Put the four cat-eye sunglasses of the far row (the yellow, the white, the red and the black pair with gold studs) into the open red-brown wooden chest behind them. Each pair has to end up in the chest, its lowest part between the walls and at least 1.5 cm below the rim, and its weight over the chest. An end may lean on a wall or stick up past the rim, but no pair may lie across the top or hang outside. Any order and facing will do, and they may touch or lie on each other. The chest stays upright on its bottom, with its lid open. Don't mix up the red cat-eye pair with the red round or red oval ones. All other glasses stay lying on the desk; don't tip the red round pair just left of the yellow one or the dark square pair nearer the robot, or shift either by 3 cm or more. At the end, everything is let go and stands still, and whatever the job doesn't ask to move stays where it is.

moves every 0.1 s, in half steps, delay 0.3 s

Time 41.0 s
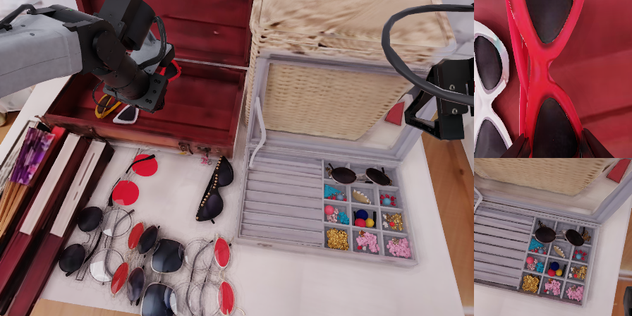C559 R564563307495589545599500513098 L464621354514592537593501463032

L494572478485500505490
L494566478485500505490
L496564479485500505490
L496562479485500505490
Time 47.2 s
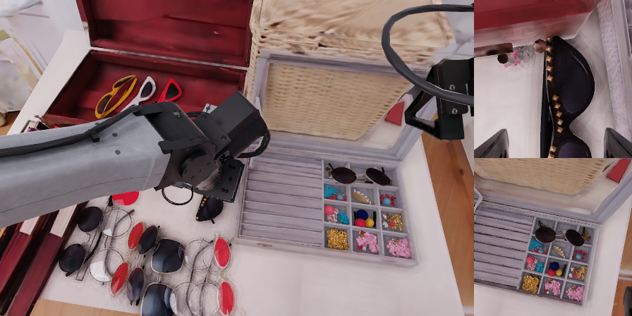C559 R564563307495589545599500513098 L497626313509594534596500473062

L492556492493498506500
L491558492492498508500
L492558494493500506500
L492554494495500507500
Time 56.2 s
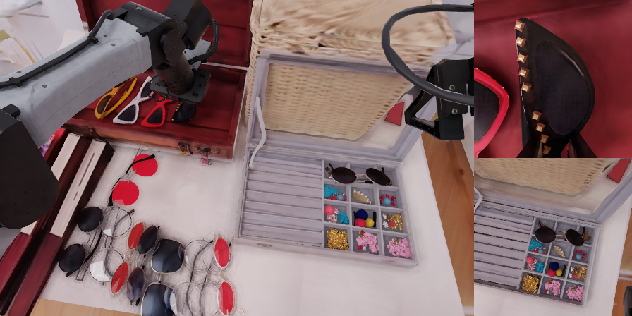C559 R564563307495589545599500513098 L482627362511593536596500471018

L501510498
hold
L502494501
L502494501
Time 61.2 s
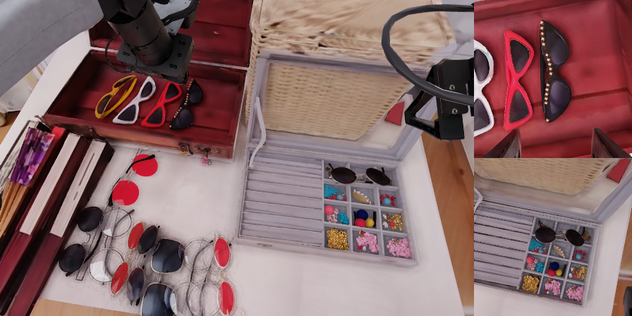C559 R564563307495589545599500513098 L477599351512592536596500470046

done
